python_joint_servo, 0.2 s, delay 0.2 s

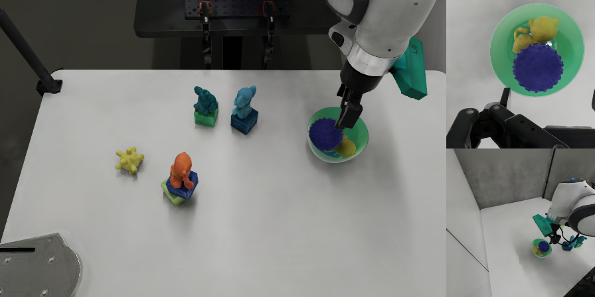R joints 14 27 7 -124 -10 152 133, 531 200 177, 3 -2 -100, 97 -24 3, 88. Camera 956 -73 836, -46 1 -89, 2 100 0
arm.servo_j([0.244, 0.478, 0.118, -2.163, -0.168, 2.645, 2.319])
arm.gripper.move(0.088)

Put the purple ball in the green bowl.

arm.servo_j([0.214, 0.444, 0.148, -2.192, -0.125, 2.619, 2.261])
